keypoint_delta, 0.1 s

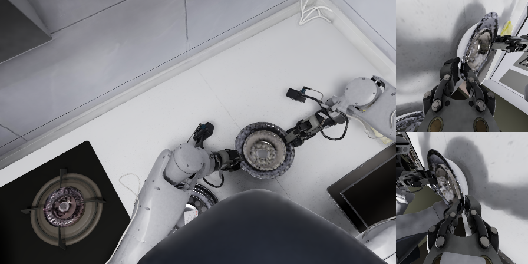R 281 892 339, -68 68 -26, 64 73 25, 6. L 125 896 278, 69 67 27, 62 -75 24, 7. Camera 938, 0 93 38, 100 0 0

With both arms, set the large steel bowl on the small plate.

R493494493504504502496494498 L493492493495506499503496502
